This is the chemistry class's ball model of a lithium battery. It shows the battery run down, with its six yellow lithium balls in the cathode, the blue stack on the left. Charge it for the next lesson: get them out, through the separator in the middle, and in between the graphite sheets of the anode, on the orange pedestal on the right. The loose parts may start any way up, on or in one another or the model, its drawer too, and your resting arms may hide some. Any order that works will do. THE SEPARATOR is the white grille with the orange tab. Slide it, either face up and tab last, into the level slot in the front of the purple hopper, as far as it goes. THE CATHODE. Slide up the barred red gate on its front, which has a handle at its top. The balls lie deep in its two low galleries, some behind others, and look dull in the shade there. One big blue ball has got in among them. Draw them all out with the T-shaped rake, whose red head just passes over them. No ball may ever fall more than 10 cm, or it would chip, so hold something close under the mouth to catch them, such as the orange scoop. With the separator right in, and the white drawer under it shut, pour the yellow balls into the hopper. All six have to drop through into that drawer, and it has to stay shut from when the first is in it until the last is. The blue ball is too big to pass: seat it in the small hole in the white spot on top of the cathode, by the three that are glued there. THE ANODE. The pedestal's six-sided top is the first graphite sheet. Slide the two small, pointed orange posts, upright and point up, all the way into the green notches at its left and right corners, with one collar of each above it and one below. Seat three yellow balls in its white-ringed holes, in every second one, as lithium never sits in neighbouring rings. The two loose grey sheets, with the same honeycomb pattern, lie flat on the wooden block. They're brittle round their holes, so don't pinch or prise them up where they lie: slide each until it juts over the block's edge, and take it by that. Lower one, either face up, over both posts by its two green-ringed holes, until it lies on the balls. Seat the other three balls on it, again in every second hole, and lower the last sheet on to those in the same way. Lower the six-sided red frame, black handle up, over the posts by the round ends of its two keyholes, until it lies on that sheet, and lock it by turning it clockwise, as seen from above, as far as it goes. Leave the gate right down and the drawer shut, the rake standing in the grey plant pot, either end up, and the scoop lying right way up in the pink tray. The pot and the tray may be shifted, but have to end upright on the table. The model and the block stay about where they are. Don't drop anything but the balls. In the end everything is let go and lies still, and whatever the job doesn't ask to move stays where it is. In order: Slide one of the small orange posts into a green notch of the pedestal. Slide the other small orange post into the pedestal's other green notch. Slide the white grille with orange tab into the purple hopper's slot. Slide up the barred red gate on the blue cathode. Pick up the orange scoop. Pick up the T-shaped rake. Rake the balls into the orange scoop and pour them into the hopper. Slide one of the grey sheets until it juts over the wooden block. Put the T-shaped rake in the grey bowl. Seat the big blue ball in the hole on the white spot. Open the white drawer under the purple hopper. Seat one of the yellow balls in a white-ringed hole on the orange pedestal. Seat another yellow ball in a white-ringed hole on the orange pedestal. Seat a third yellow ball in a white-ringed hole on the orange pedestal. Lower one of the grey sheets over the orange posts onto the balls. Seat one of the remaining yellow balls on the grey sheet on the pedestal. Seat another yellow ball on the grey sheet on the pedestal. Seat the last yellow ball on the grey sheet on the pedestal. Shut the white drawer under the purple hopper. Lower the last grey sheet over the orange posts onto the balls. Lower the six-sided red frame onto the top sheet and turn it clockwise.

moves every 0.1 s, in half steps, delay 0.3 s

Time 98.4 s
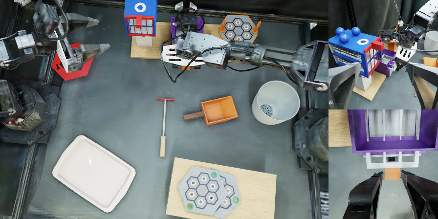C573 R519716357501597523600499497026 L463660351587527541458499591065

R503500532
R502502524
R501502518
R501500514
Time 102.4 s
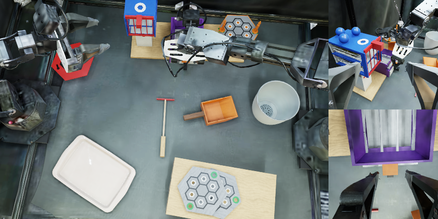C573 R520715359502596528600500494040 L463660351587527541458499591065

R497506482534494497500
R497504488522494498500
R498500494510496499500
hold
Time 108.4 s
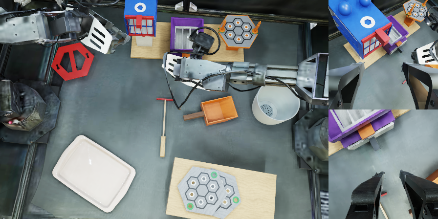C573 R521712342511594531585507448024 L474663354551573545423515563052

R492480432485538515508 L519488512501458514500
R496482430485538513505 L519486510503458514500
R498486432485538511500 L517484511507456511500
R502488430483538511500 L515486511509456509500
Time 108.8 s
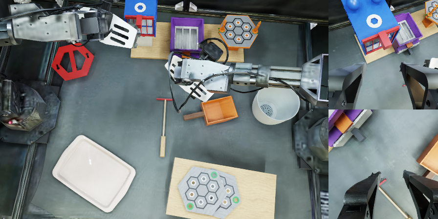C573 R520710335510597522571509430034 L478663355533579551411509544048

R502490430483538511500 L513488513511458507500
R504490429485538511500 L511490517510460505500
R502494432485538511500 L506504526508474501500
R503498434483538511500 L501516536506488500500
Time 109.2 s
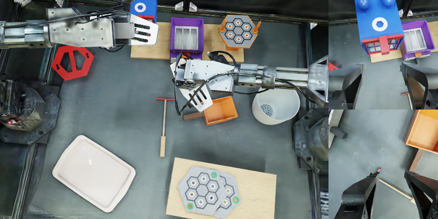C573 R519708326505599510546506412037 L482663357509580560401500516048

R504520448489522507500 L496508528504494498500
R503534462494508504500 L490500523504494498500
R506534471 L487494513
R506522475 L487492511
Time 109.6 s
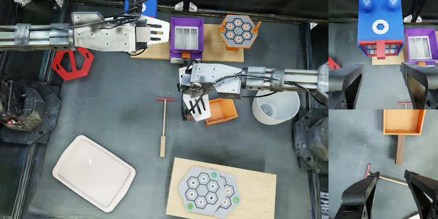C573 R519709319500600502525502403037 L485666360502578562400498506048

R506514475 L487492511
R508512475496498496500 L488502519
R506510477 L490508523
R506510477 L494508521
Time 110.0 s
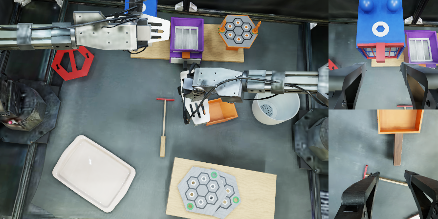C573 R519712318497600502524503403037 L485667360502578563400498505048

R506510477 L495506516
R507508483 L495506514
R503506490 L495510512
R503502494 L495508514
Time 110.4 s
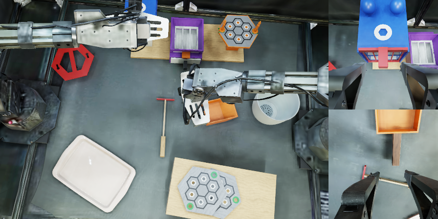C573 R519712317498600501524501403037 L484669363501578563400498505048

L497508514
L497510514
L495506510
L495500506
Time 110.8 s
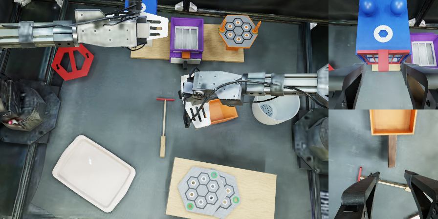C573 R520713315499600500525500403037 L484670365502577563400499505048

L496500504
L496498504
L496498504
L496498502
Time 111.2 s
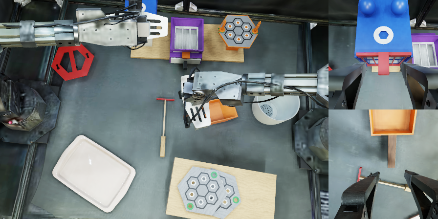C573 R520713315499600500525500403037 L484672366502577563400499504048

L498498502500500500460
L498498502500500500460
L498500500500500502472
L500498500500500500491
L498498500500500502495
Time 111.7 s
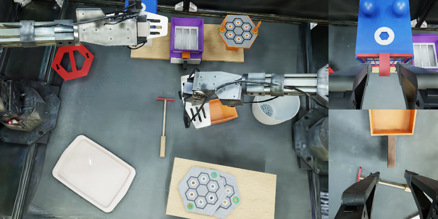C573 R520713315499600500525500403037 L484672366501577563400498504025

L498496500500500500495
L498498498500500500495
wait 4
L498478500
L498458500
L498436498
L498426500
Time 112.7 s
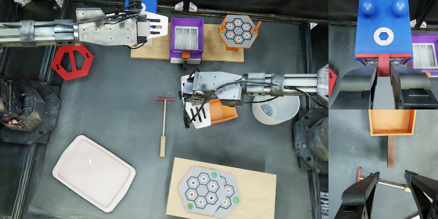C573 R520713315499600500525500403037 L484671366502577563400499504012

L500422498
L500424500
L500438498
L500452500
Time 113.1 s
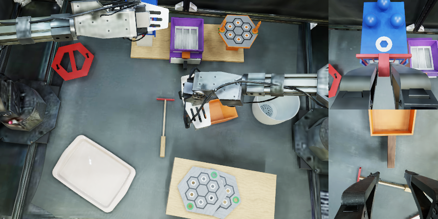C573 R520713315499600500525500403037 L484663366501577564400498504012

L500458500
L500462500
L500476500
L500488500
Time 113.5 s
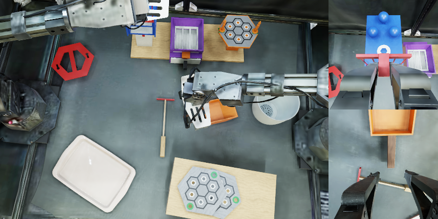C573 R520713315499600500525500403037 L484652366502577564400499505012

L500490500
L500496500
L500496500500500500523
L500494500500500500523
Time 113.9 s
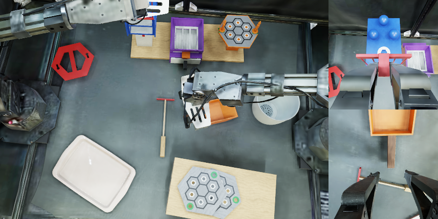C573 R520713315499600500525500403037 L484651366501577563400498504012

L504496500500502498516
L508494501
L510494501
L508494501
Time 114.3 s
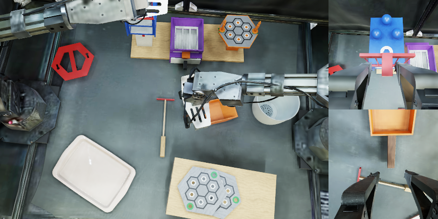C573 R520713315499600500525500403037 L482651366499578563400496503034

L508494501
L506494501
L504496500
hold
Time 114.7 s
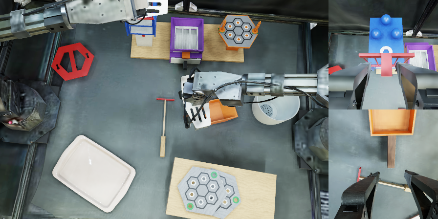C573 R520713315499600500525500403037 L483651366500578563400497504034

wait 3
R498522500
R498538500
R500540500
R504542498
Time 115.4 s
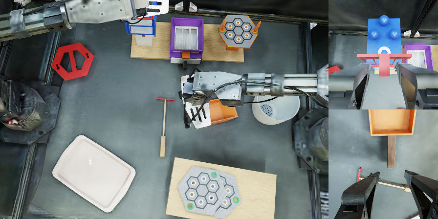C573 R520713315499600500525501403037 L484650366501578563400498504034

R504540498
R504540496
R504534498
R506528496
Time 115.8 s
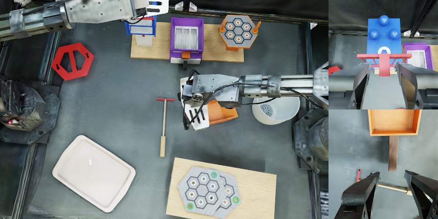C573 R519718315498600500525501403037 L484650366501578563400498504034

R504526498
R504528498
R504528498
R506528498
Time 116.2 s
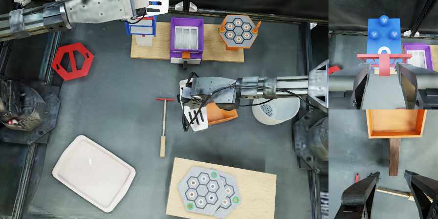C573 R519722315498600500524501403037 L484650366501578563400498504034

R506522498
R506516498
R506514498
R506512498
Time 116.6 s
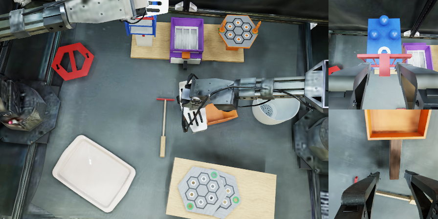C573 R519724315497600500524501403037 L484650366501578563400498504034

R506512498
R506512498
R504510498500500496470
R502506498500500498470
R502502498500500498482
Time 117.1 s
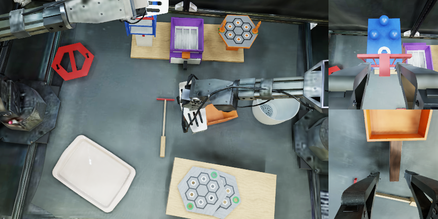C573 R519725315498600500524501403037 L484650366501578563400498504034

R500500498500500500493
R500500498500500500493
R500498500500500500493
hold
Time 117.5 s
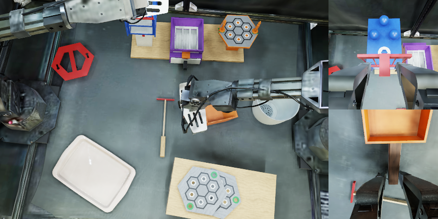C573 R520726315500600500524500403015 L484650366501578563400498504034

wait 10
R502484500500498500490
R506468500500494500490
R508468499502478502490
R506470500502464504490
R512482499500458504490
R520490498500456502490
R518488499500454502490
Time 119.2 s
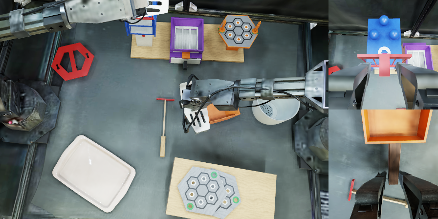C573 R521723315500600500535500406015 L484650366501578563400498504034

R518490501500456502490
R518490503500456504490
R520492502500456504490
R520492502500456502490
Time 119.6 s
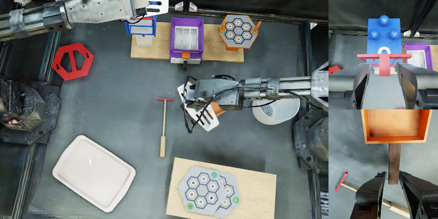C573 R524723314501600500560499420015 L484650366501578563400498504034

R520492504500456502490
R521492506500458502490
R521492506500458504490
R518492504500456504490
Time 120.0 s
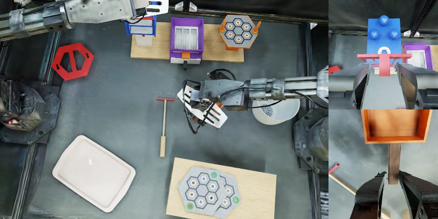C573 R528722313501600500581499441015 L484650366501578563400498504034

R520494504500456502490
R520494504502458502490
R520494504502458502490
R518492504500456504490
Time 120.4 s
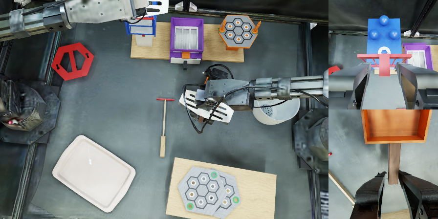C573 R531722313501600499594499466015 L484650366501578563400498504034

R521494506500456504490
R518494504500456504490
R518494504500456502490
R516496503500456502490
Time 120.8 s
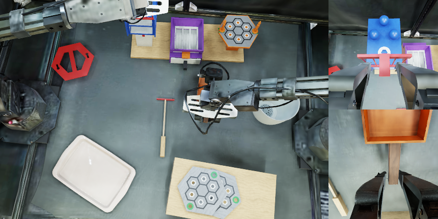C573 R535722313501600499600499493015 L484650366501578563400498504034

R516498505500458502490
R514504505500468504490
R512506505500480504490
R506514503502490504490
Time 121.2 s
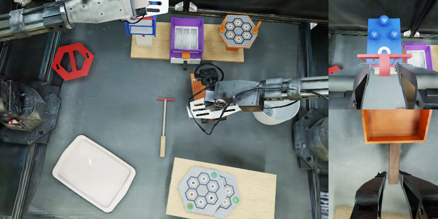C573 R538722313501600499598499518015 L484650366501578563400498504034

R502520506
R498514504
R500510504
R502506506
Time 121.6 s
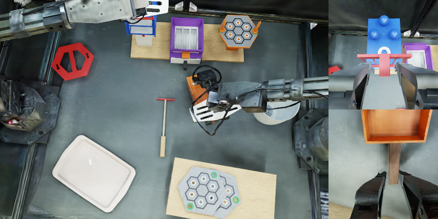C573 R539724313500600500596500530015 L484650366501578563400498504034

R504506504
R502504504
R502502504
R502504502500500500524
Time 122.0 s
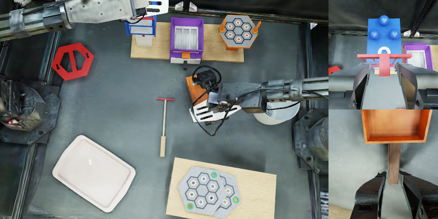C573 R539725313499600500595501530015 L484650366501578563400498504034

R500502502500500500524
R500500502500500500519
hold
hold
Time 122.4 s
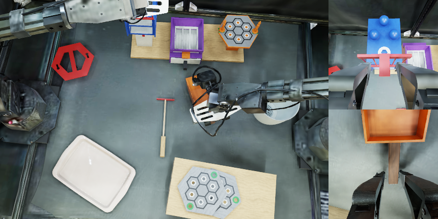C573 R539725313499600500595501530027 L484650366501578563400498504034

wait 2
R500492498508500501500
R500482496516500505500
R501482492531500509500
R499482488539498515500
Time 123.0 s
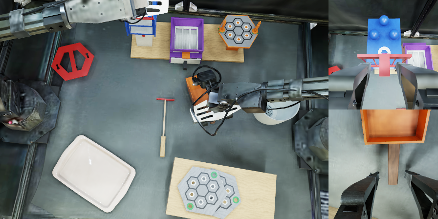C573 R539726314500600501595500530038 L484650366501578563400498504034

R497484488544494516500
R497486490545494514500
R497484490547494514500
R497486490547494514500
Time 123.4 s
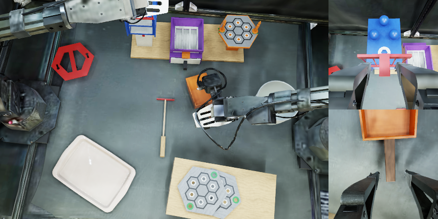C573 R540724313495598519596499528038 L484650366501578563400498504034

R499484492547494514500
R500486494547494514500
R501490494545494510500
R503492494543496508500
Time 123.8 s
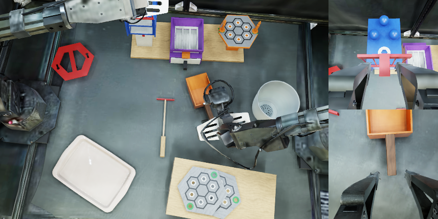C573 R540722311487589544596501528038 L484650366501578563400498504034

R502494496529496506500
R502496498514496503500
R502498502506498501500
hold
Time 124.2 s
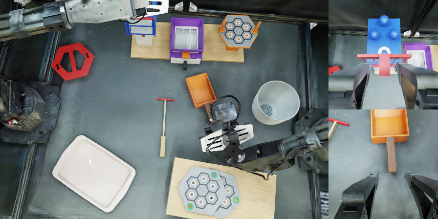C573 R540720310479573565595501530038 L484650366501578563400498504034

hold
R504502498
hold
hold
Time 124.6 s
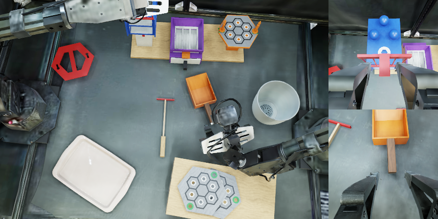C573 R540720310479572566595501530038 L484650366501578563400498504034

hold
hold
hold
R497508508
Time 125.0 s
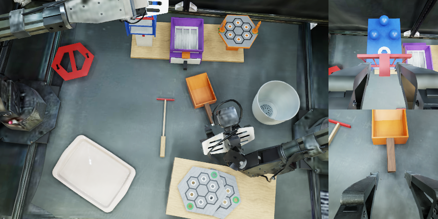C573 R540720310478571567595500530038 L484650366501578563400498504034

R493514515
R496514518
R496514518
R497514518
R497512518
R497512516
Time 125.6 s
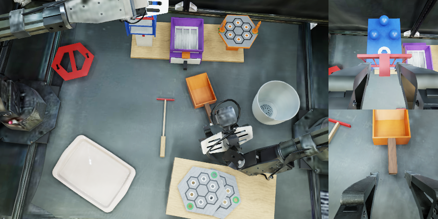C573 R539722311478571567595500531038 L484650366501578563400498504034

R495512516
R497512516
R499508512
R501504510
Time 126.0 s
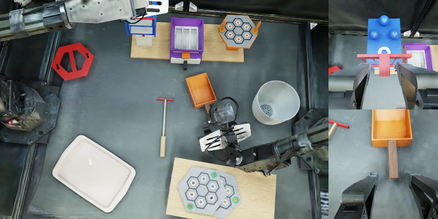C573 R539724314478571567595500531038 L484650366501578563400498504034

R500502506
R500500506
R500502506
R500500506
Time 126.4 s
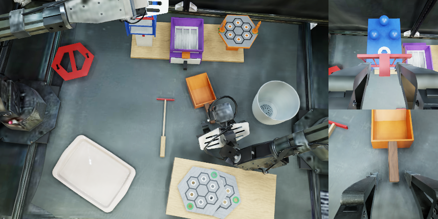C573 R539725315478571567595500531038 L484650366501578563400498504034

R500500504500502500469
R502500504500500500469
R500500500500500500482
R500500500500500500493
R500498500500500500493
R500498500500500500493
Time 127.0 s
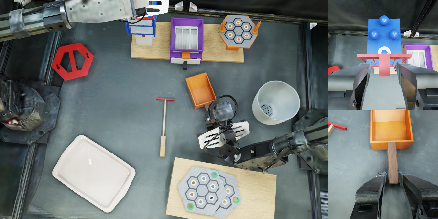C573 R539725315478571567595500531015 L484650366501578563400498504034

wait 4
R500478500 L499482486
R500458500 L500466472
R491440507498492502490 L503464458498508504500
R479432516497486506490 L506470449497518510500
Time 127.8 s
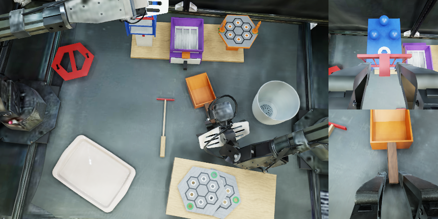C573 R539725315478571567595500531015 L483650366501578563400498504034

R466448531493474511490 L506492457495526516500
R459466540493464513490 L507512463494534521500
R456478548495460510490 L507524465494536523500
R454480548497456510490 L507532465492538525500
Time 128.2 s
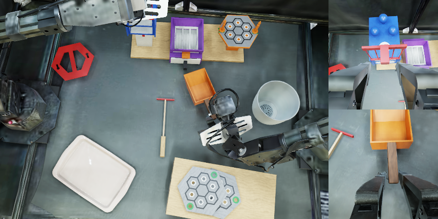C573 R537715318472572564592502538015 L483644359502578562401493512034

R452478548497454510490 L505532463492540523500
R454478548499454508490 L505532463492540523500
R452478546501454508490 L503532466492540523505
R451478544503454508490 L503532466492540523505
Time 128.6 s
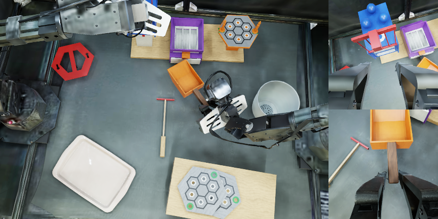C573 R530713325456572553582508557015 L484648354504581559407481532034

R449476544505454508490 L503530466494540521500
R448472546507454507490 L503530464494540519500
R447476544506454505490 L503532462492542521500
R448476546508456505490 L503532462492540521500
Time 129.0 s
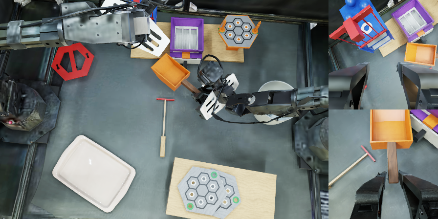C573 R523710334440570537561510579015 L486654349506584554423469557039

R449478542508456505490 L503530464492540519500
R449476542508456505490 L503532464492542519500
R451478540508456505490 L505532461494542519505
R455478540510456505490 L503532462494542519505
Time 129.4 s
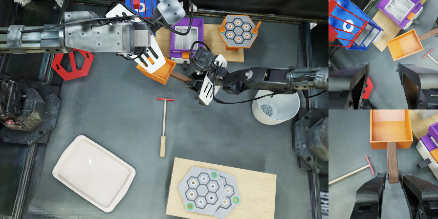C573 R515708342430568523537507593015 L486659343508587548444464575039

R459474542510460505490 L503532460492542519505
R465474543510464505490 L505534459491542517500
R476474546506478503490 L505534461491540517500
R484474547502490504490 L505536459492540519500
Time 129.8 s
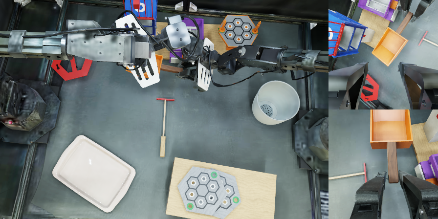C573 R509706349426566507512502599015 L487664338509590543470461587044

R489476533 L505540459494542519500
R489482517 L505544459492542519500
R489484507 L505544459492542519500
R488484503 L505544457492542519500
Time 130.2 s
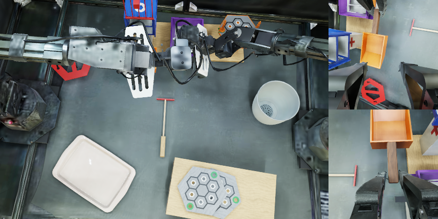C573 R507704355425566502502499600015 L488668333510592538494463593045

R488486501 L505544457491542517505
R488484501 L504544455491542517505
R492490501 L505544457491542517505
R494494500 L505542459491542515500
